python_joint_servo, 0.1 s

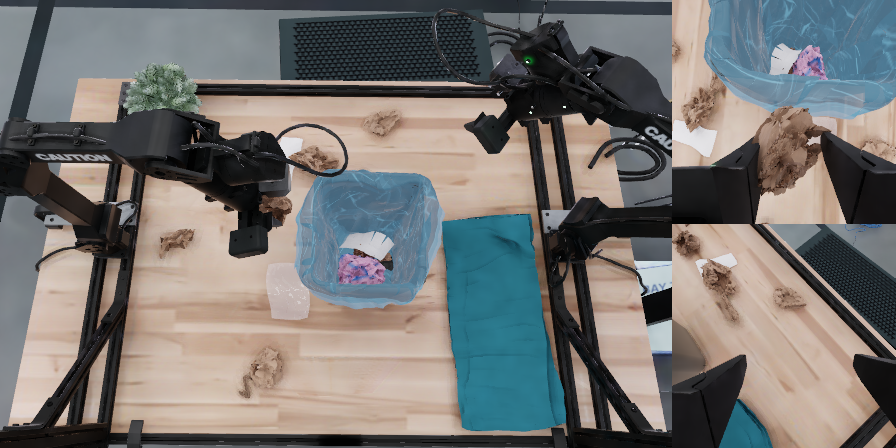R joints -39 63 67 -59 -1 -1, 176 -246 249, 36 45 -82, 78 -62 0, 79. L joints -2 86 94 -69 -1 -6, -19 104 266, 0 -45 -89, -100 -5 3, 37. Camera -298 11 1019, 32 0 -95, 1 -100 1
right.servo_j([-0.682, 1.098, 1.176, -1.038, -0.024, -0.019])
right.gripper.move(0.079)
left.servo_j([-0.033, 1.502, 1.633, -1.206, -0.021, -0.104])
left.gripper.move(0.037)

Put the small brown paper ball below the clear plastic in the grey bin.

left.servo_j([-0.039, 1.596, 1.760, -1.194, -0.025, -0.088])
left.gripper.move(0.000)
